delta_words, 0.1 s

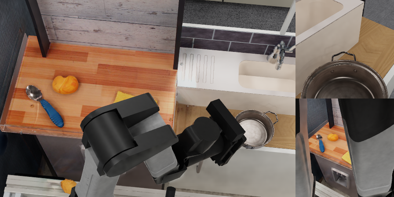R 202 1050 405, 78 41 47, 53 -5 -85, 34. Camera 1128, 0 90 44, 100 0 0

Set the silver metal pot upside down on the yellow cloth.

R left 18 up 34 near 4 tipnear 9 ccw 4 tipleft 1 close 6
